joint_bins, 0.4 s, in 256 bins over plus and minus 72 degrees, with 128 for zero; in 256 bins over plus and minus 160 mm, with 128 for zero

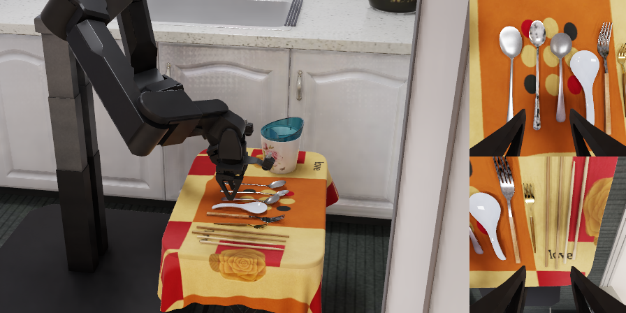R joints -53 40 88 -100 -87 -60 57, 492 -209 128, 0 0 -100, -1 -100 0, 49. L joints 9 0 -52 90 6 52 -65, 466 -16 91, 48 -6 -87, -1 -100 6, 49. Torso joints 123. Base. Camera 758 -1800 1052, -14 88 -46, 99 16 0

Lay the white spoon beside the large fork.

128 128 128 128 128 128 128 129 128 111 127 152 116 130 96 126 128 128 128 128
